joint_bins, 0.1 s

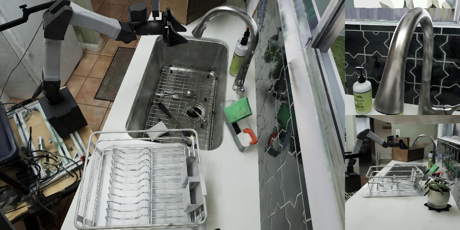R joints -13 113 78 37 20 -1, 565 -194 485, 84 -55 3, -55 -84 1, 74. Camera 36 -862 1093, 34 48 -81, 82 -57 0

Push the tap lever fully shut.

124 129 123 136 123 128 255
